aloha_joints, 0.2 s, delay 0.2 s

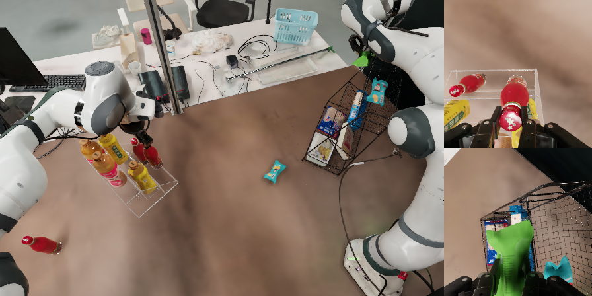R joints 0 28 -16 -60 -13 85 37, 642 -742 432, -11 -31 -95, -79 -55 27, 31. L joints -11 26 -26 -81 10 106 26, 597 173 312, 1 -4 -100, -88 -47 1, 28. Camera 52 55 1047, 50 -17 -85, -31 -95 0
[-0.187, 0.449, -0.456, -1.414, 0.178, 1.858, 0.449, 0.32, -0.006, 0.480, -0.277, -1.049, -0.220, 1.492, 0.647, 0.36]

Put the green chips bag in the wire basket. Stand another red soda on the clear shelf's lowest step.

[-0.208, 0.600, -0.410, -1.310, 0.241, 1.869, 0.467, 0.00, -0.044, 0.405, -0.298, -1.116, -0.280, 1.513, 0.491, 0.00]
